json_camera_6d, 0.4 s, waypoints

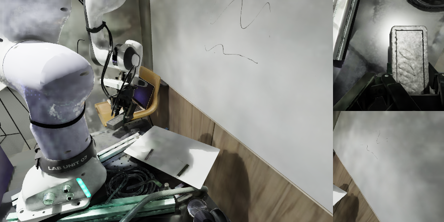R -215 39 804, -22 96 14, -84 -27 48, 50. Camera 499, 0 -87 -49
{"arm": {"position": [-0.215, 0.039, 0.804], "rotation": [-0.501, 0.012, -0.866, -0.836, -0.265, 0.480], "gripper": 0.050}}

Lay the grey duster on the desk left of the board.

{"arm": {"position": [-0.217, 0.072, 0.828], "rotation": [-0.503, -0.001, -0.865, -0.831, -0.275, 0.484], "gripper": 0.010}}
